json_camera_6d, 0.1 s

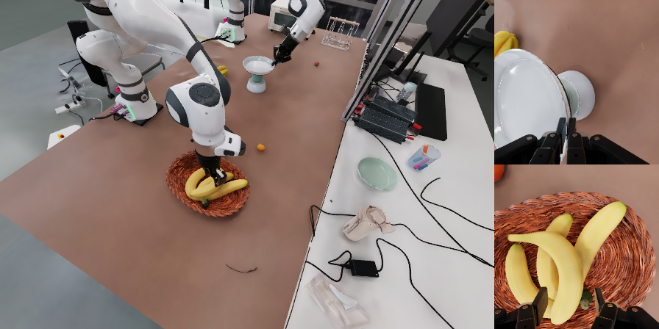R -123 50 732, -6 58 81, 66 63 -41, 57. L 158 -589 1193, -55 50 66, 83 23 52, 6. Camera 768, 6 -58 -81
{"right": {"position": [-0.123, 0.050, 0.732], "rotation": [0.753, -0.508, 0.418, 0.655, 0.635, -0.409], "gripper": 0.057}, "left": {"position": [0.158, -0.589, 1.193], "rotation": [-0.105, -0.833, 0.543, 0.825, 0.231, 0.515], "gripper": 0.006}}

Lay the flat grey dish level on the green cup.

{"right": {"position": [-0.124, 0.050, 0.732], "rotation": [0.754, -0.507, 0.418, 0.654, 0.636, -0.410], "gripper": 0.056}, "left": {"position": [0.159, -0.589, 1.192], "rotation": [-0.106, -0.833, 0.543, 0.826, 0.231, 0.515], "gripper": 0.025}}
